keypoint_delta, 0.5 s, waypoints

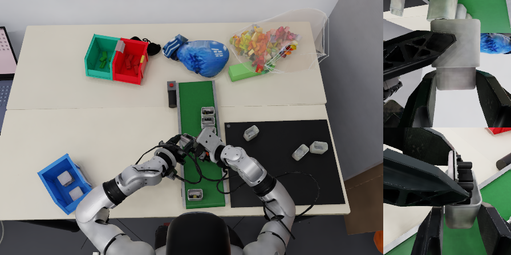R -6 885 315, -76 48 44, 51 2 86, 29. L -25 854 317, 53 45 72, -84 18 51, 36. Camera 1008, -1 92 39, 100 1 0

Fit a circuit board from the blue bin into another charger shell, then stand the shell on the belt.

R500500498508500514494500490 L502501498488505507512499493
